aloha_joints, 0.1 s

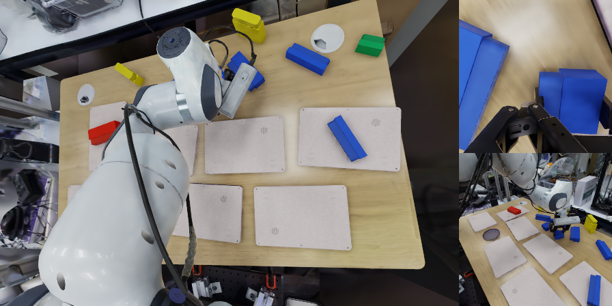R joints -10 44 14 -92 -12 136 -56, 692 24 18, 0 0 -100, -90 43 0, 55. Camera 459 -199 700, 9 28 -95, 7 -96 -28
[-0.168, 0.765, 0.238, -1.613, -0.218, 2.372, -0.976, 0.63]

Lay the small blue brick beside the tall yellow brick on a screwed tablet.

[-0.172, 0.752, 0.242, -1.619, -0.214, 2.364, -0.981, 0.17]
